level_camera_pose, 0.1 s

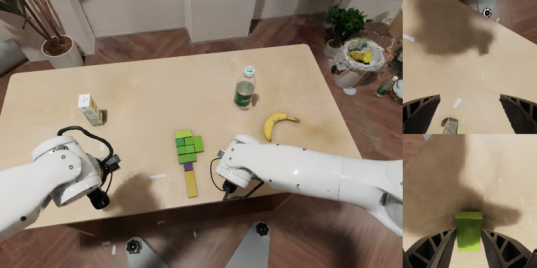R 134 749 293, 18 94 29, -85 0 52, 26. L -269 640 224, -20 94 28, -82 0 -57, 70. Camera 772, 1 88 48, 100 -1 0
R533687323518594529415500552026 L433660306480594528418500443070

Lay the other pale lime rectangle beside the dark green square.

R527683325515594531410500543016
